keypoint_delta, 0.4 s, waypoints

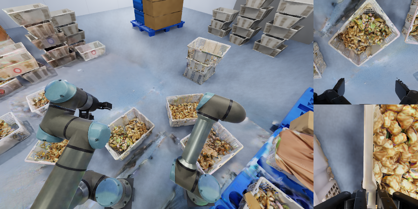R 462 1087 688, -1 100 0, -14 0 99, 16. L -318 535 407, -3 89 45, -100 -2 -3, 88. Camera 1238, -1 78 63, 100 1 0

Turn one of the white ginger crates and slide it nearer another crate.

R504501498500499517503499486
